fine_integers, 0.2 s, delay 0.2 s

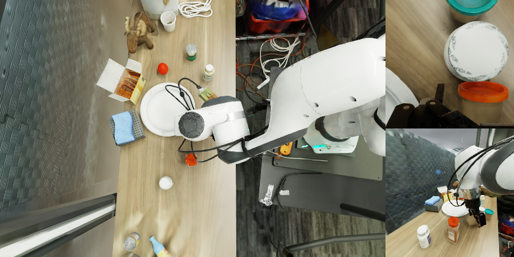R 452 78 23, -15 -21 -97, -81 58 0, 77. Camera 473 254 932, 4 -17 -99, -98 -18 -1
45199,7827,2326,13309,-25780,1712,7708

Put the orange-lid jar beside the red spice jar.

45000,7708,2329,13340,-25829,1698,1883
